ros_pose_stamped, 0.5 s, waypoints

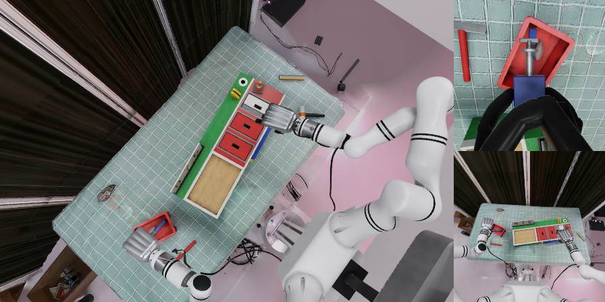R 388 -244 181, 5 31 -95, 96 26 14, 55, tips -26 86 130, -44 129 153, -31 77 82, -45 76 74, -65 69 67. L 470 338 156, 6 -13 -99, 100 4 6, 35, tips 21 93 121, 46 120 144, 39 79 96, 49 70 65, 58 73 48. Camera 351 26 1123, 10 -11 -99, -77 -63 -1
right_pose: {position: {x: 0.3884, y: -0.2440, z: 0.1807}, orientation: {x: -0.591, y: -0.791, z: -0.143, w: 0.073}}
right_gripper: {position: 0.0549}
right_thumb: {thumb_x: -0.0256, thumb_y: 0.0855, thumb_z: 0.1296}
right_index: {index_x: -0.0437, index_y: 0.1290, index_z: 0.1531}
right_middle: {middle_x: -0.0306, middle_y: 0.0766, middle_z: 0.0822}
right_ring: {ring_x: -0.0446, ring_y: 0.0762, ring_z: 0.0738}
right_little: {little_x: -0.0646, little_y: 0.0695, little_z: 0.0672}
left_pose: {position: {x: 0.4704, y: 0.3377, z: 0.1564}, orientation: {x: 0.691, y: 0.719, z: -0.025, w: 0.067}}
left_gripper: {position: 0.0351}
left_thumb: {thumb_x: 0.0205, thumb_y: 0.0933, thumb_z: 0.1208}
left_index: {index_x: 0.0460, index_y: 0.1204, index_z: 0.1444}
left_middle: {middle_x: 0.0394, middle_y: 0.0795, middle_z: 0.0955}
left_ring: {ring_x: 0.0492, ring_y: 0.0695, ring_z: 0.0650}
left_little: {little_x: 0.0583, little_y: 0.0733, little_z: 0.0483}

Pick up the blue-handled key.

right_pose: {position: {x: 0.3884, y: -0.2440, z: 0.1807}, orientation: {x: -0.591, y: -0.791, z: -0.143, w: 0.074}}
right_gripper: {position: 0.0610}
right_thumb: {thumb_x: -0.0255, thumb_y: 0.0856, thumb_z: 0.1295}
right_index: {index_x: -0.0437, index_y: 0.1287, index_z: 0.1531}
right_little: {little_x: -0.0645, little_y: 0.0695, little_z: 0.0671}
left_pose: {position: {x: 0.4514, y: 0.1482, z: 0.2058}, orientation: {x: 0.615, y: 0.720, z: -0.167, w: 0.275}}
left_gripper: {position: 0.0000}
left_thumb: {thumb_x: 0.0206, thumb_y: 0.0932, thumb_z: 0.1209}
left_ring: {ring_x: 0.0491, ring_y: 0.0695, ring_z: 0.0648}
